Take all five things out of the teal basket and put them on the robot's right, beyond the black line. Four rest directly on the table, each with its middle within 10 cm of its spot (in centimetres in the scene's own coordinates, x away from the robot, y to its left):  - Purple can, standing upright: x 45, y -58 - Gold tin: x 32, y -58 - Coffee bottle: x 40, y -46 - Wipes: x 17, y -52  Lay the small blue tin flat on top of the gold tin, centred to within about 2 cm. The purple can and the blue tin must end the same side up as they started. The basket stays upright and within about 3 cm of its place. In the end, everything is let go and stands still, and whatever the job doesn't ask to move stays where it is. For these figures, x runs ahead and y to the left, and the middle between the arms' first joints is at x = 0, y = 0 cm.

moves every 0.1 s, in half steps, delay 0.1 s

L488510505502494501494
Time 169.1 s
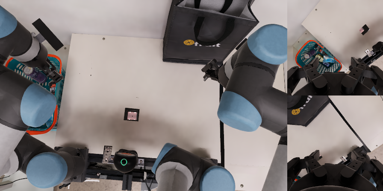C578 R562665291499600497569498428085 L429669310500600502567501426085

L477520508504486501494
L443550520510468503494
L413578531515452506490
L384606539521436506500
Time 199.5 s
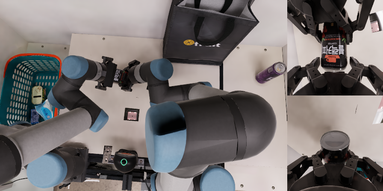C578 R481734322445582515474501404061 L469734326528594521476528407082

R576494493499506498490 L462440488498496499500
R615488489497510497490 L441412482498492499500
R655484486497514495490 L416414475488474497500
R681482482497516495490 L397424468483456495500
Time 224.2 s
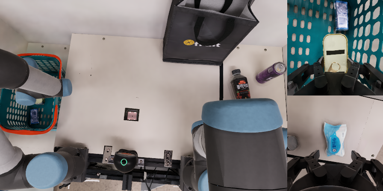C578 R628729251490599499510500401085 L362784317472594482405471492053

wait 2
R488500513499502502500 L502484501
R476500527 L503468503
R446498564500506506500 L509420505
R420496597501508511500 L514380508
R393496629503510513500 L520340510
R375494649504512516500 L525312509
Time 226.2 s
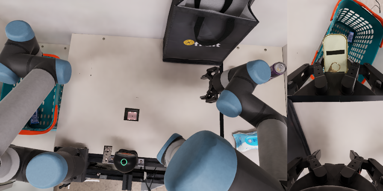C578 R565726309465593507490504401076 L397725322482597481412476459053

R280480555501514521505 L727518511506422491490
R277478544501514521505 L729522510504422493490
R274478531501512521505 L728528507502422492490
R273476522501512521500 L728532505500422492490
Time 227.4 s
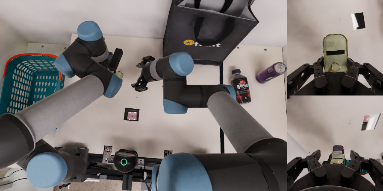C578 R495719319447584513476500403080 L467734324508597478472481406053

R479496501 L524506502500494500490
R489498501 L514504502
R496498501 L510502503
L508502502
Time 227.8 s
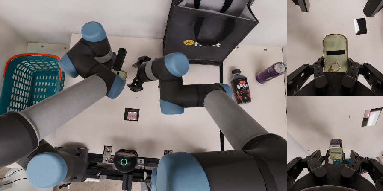C578 R491719319446583514476500403080 L470735324509597478476480405053

L506500502
L504500501
hold
hold
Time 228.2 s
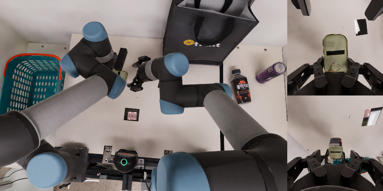C578 R491719319446583514476500403080 L471735324509597478476481405053

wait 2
R491512504
R484524506
R466550512499496502500
R452572516
R443584518
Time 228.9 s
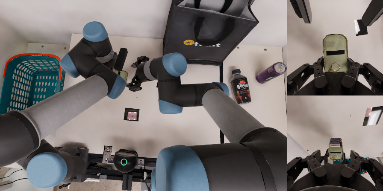C578 R489721320445583513476500403080 L471735324509597478476481405053

R440588517500496500500
R449576513
R458562509
R474542505
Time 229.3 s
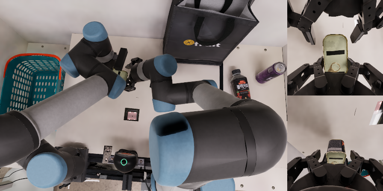C578 R482731322445582512478500403080 L471735324509597478476481405053

R482526504
R491514502500500500460
R496508501500500500460
R498504499500500500460
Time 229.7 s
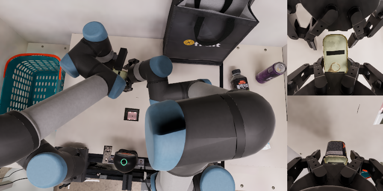C578 R480735323445582512478500402080 L471735324509597478476481405053

hold
R500502500500500500460
R500502500500500500460
R503496495500500500460
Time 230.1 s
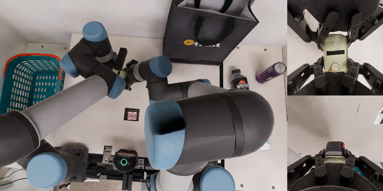C578 R479735323445582512478500402049 L471735324509597478476481405053

R503496497500500500460
R503496495500500500460
R503498497
R503498497 L501500498498498499526
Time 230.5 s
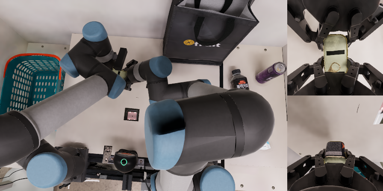C578 R479735323445582512478500402049 L471735324509597478476481405053

R503498497 L501500498498498499526
R503498497 L501500498498498499526
R503498497 L500502500500500500526
R519496497 L497490503500500500526
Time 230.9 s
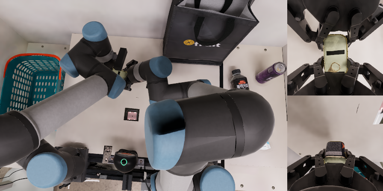C578 R480735322445582512478500402049 L471735324509597478476480405060

R535494499499502498490 L494480507500500500512
R581490499499508498490 L484452514
R623486498497512495490 L473426522
R662484498497516495490 L451414520501490504500
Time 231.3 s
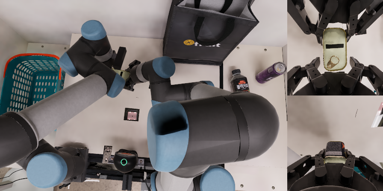C578 R484735322445583512477499403049 L470733325509597477476480405079

R689482497495520495490 L434410515500480508500
R706482495495522495490 L404430495502460515500
R715480493495522495490 L381454474502442523500
R719480492495522495490 L361478456503424528500
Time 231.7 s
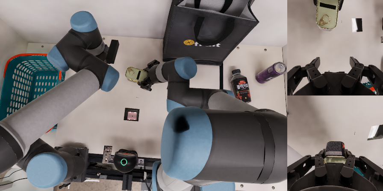C578 R506733322448584515470498405049 L462723326508597478485479403079

R721480493495522495490 L345496444504414532500
R721480493497522495490 L337506436505406535470
R721480493497522495490 L332512430505404535470
R722480491497524495490 L331516426507402535470
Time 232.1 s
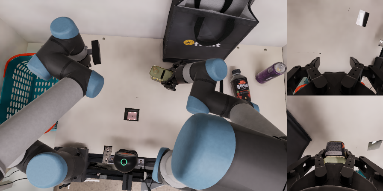C578 R532730321452586518461498408049 L444721320503598481521481404079

R722480489497526495490 L332518424510402534490
R723480485497528495490 L332518422512402534479
R725480479498532493490 L333518420514402533495
R723482471498538493490 L333518420515402531500
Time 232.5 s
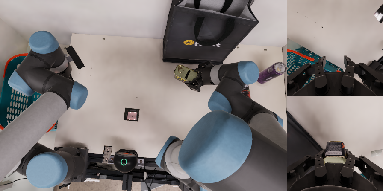C578 R559728320456587522451497413049 L424723311496599484560490420048

R723482462498544493490 L333518418516404531500
R720484451498550493490 L334518416517404529500
R718486442498556493490 L335516414519404528500
R716488429500564494490 L336518415522406527500
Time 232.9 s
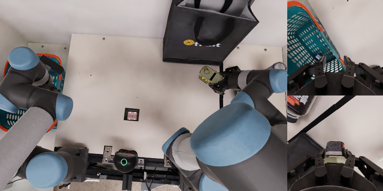C578 R585726316462588528437498422049 L404725302489599487587504451048

R714490421502570494490 L336520415524406527500
R709492409505576495490 L344538419522414525500
R705496400507582498490 L353556423521420522500
R700498394512584501490 L374586437518438517500
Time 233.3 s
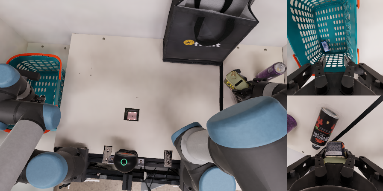C578 R611725307474589538418500443049 L384728292482598491598517488048

R697500391514586504490 L396612449513454512500
R683518396517582505490 L419632462510470509500
R671536401519576507490 L437646471505484505500
R630570423515558506490 L448652476503492503500
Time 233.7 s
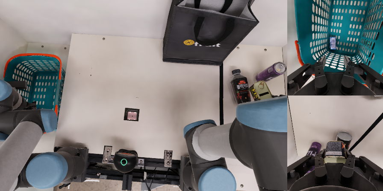C578 R635726294488586549403501475049 L371740285478597493597522511048

R594600442511542505490 L456656480
R557618466507526504490 L461654481
R532626482504514501490 L463648484
R515608492504508501490 L469632485
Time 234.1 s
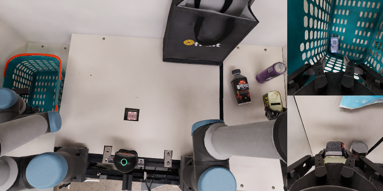C578 R648736287497584555400500495049 L365759283478597493596523514048

R507588496 L473614486
R502558499502502501531 L480588489
R500534500499502502531 L484566491
R500518500499500502531 L489542495
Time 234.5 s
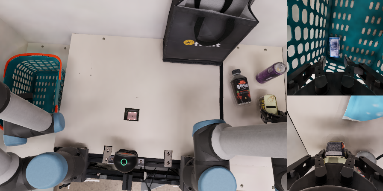C578 R649747286498583556400500497049 L362773282478597493596523514048

R499510502499500502531 L494526498
R499506502500500500530 L496514501
R501504502500500500516 L498506501
L498504501
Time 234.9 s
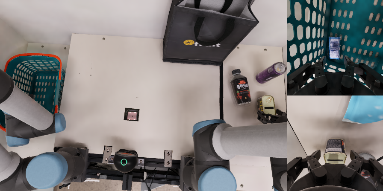C578 R649748286498583556400500497080 L361777281478597493596523514048

hold
hold
hold
hold
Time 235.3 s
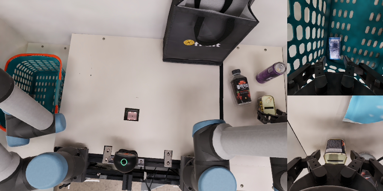C578 R649749286498583556400500497080 L361777281478597493596523514048

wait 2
R499492496 L498512499
R500482494 L494526498499500502500
R500460485 L488548497
R500438477 L485566496497500503500
